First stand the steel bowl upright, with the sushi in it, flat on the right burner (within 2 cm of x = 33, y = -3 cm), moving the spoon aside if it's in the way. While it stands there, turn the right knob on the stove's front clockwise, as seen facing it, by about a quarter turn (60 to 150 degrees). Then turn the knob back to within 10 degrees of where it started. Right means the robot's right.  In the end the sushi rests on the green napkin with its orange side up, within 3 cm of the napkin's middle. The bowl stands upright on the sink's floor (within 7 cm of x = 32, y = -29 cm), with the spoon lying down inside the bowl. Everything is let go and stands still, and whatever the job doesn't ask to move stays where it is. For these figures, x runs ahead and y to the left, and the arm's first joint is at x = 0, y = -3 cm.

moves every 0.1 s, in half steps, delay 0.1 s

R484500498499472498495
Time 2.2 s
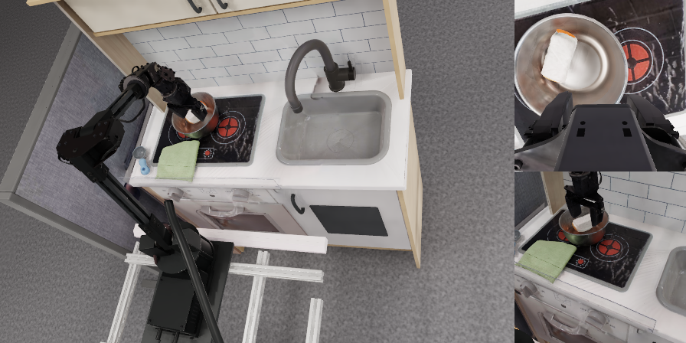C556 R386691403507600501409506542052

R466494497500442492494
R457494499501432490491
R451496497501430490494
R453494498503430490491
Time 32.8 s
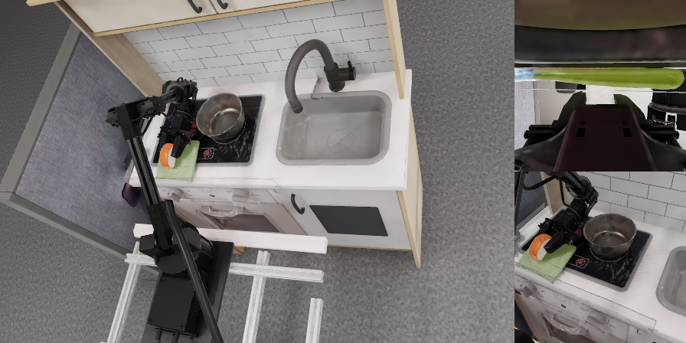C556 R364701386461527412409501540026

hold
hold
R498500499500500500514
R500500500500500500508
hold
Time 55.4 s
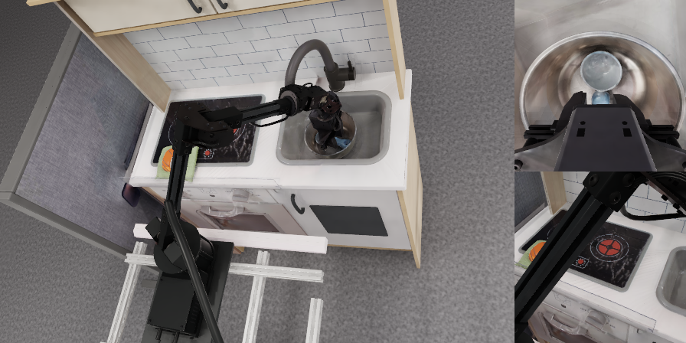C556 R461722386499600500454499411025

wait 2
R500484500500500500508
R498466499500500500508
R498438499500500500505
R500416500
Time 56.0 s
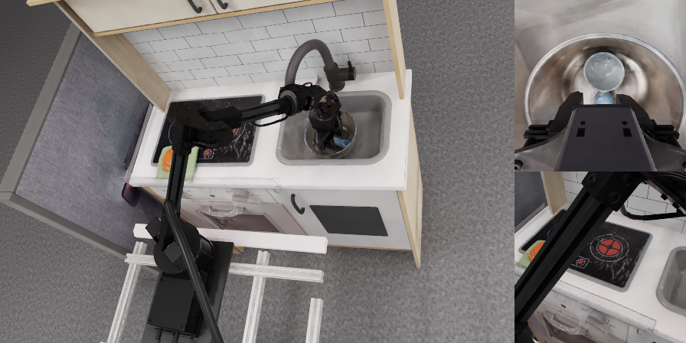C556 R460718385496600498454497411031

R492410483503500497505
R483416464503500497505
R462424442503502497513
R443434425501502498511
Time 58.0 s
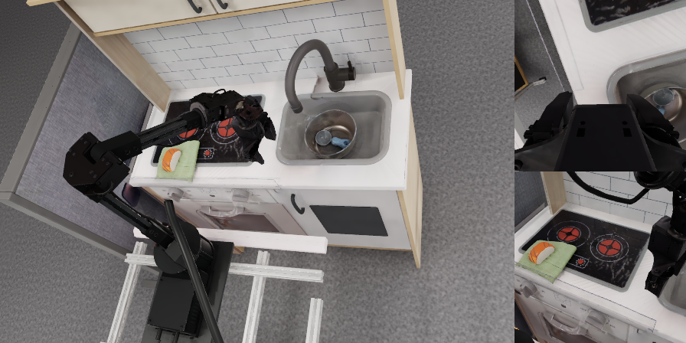C556 R429691370498600500455499411051

hold
hold
hold
hold
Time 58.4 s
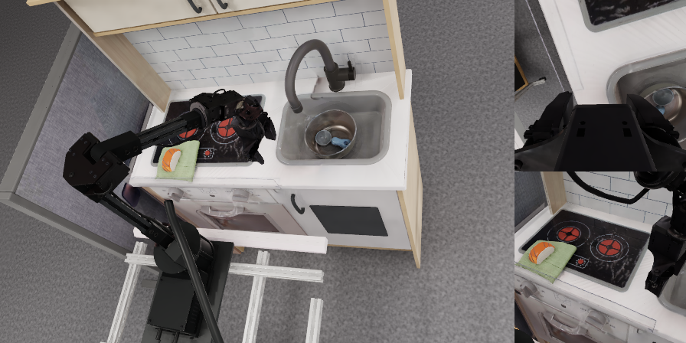C556 R429691370498600500454499411051

hold
hold
hold
hold
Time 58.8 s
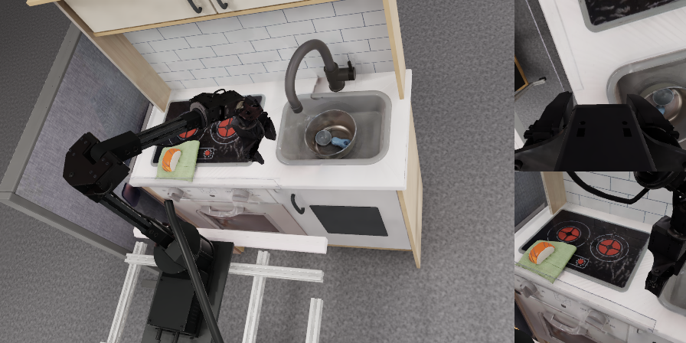C556 R429691370498600500454499411051

done
